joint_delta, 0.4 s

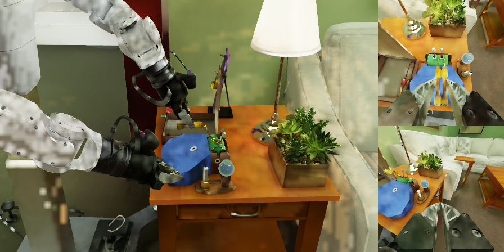R joints -64 -12 20 -97 67 -8 -2, 479 -281 151, 77 36 -53, 42 -91 0, 7. L joints 37 -78 -15 -84 -114 16 82, 502 -25 165, 47 5 -88, 12 -99 1, 21. Camera 527 -976 681, -2 87 -49, 100 3 0

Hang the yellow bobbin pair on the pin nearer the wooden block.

L569467583509647342484495
